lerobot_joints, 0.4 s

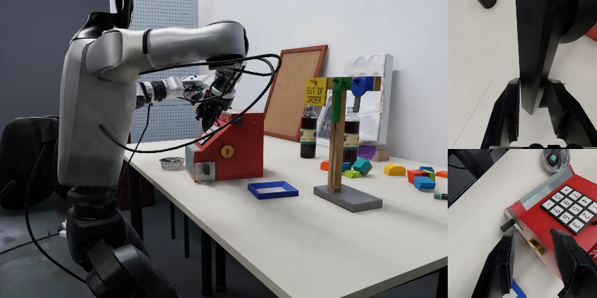R joints -93 -59 79 -15 31 8 58, 240 1 153, -13 52 -85, 69 66 30, 36. L joints -49 58 -15 29 -4 19 -64, 394 259 112, 57 -41 -71, -78 -55 -30, 24. Camera -95 -803 259, 42 89 -19, 91 -42 -1
{"right_j1.pos": -93.5, "right_j2.pos": -58.7, "right_j3.pos": 78.7, "right_j4.pos": -15.1, "right_j5.pos": 31.2, "right_j6.pos": 7.8, "right_j7.pos": 57.9, "right_grip.pos": 43, "left_j1.pos": -49.5, "left_j2.pos": 57.7, "left_j3.pos": -15.4, "left_j4.pos": 29.2, "left_j5.pos": -4.0, "left_j6.pos": 19.3, "left_j7.pos": -64.0, "left_grip.pos": 29}

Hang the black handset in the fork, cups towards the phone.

{"right_j1.pos": -71.5, "right_j2.pos": -71.8, "right_j3.pos": 77.5, "right_j4.pos": -21.8, "right_j5.pos": 45.1, "right_j6.pos": 0.8, "right_j7.pos": 39.3, "right_grip.pos": 43, "left_j1.pos": -45.6, "left_j2.pos": 50.6, "left_j3.pos": -4.4, "left_j4.pos": 38.0, "left_j5.pos": -19.6, "left_j6.pos": 12.4, "left_j7.pos": -71.7, "left_grip.pos": 0}
